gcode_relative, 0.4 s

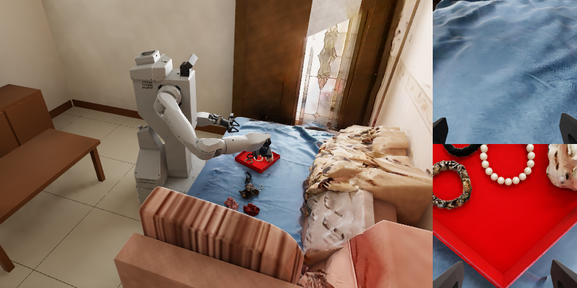R 640 -173 95, -5 32 -95, 99 16 0, 71. L 445 244 73, 94 0 -34, -1 -100 -2, 89. Base. Camera 546 -1788 1302, -11 82 -56, 99 14 0

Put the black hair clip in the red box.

T1 G91 G1 X-24.3 Y-50.4 Z2.4 A0.1 B0.2 C-3.3 S71.1
